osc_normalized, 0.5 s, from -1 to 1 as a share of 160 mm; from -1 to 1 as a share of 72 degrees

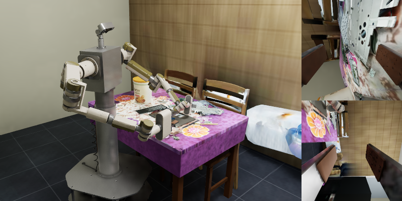R 599 -260 255, 29 96 -1, 0 1 100, 50. L 547 441 57, -3 92 -40, 1 -40 -92, 84. Camera 932 -1621 863, -32 89 -34, 94 34 0

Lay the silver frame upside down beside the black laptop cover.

[0.000, 0.000, 0.000, 0.000, 0.000, 0.000, -0.19, 0.004, 0.048, 0.006, 0.025, -0.001, -0.002, -1.00]
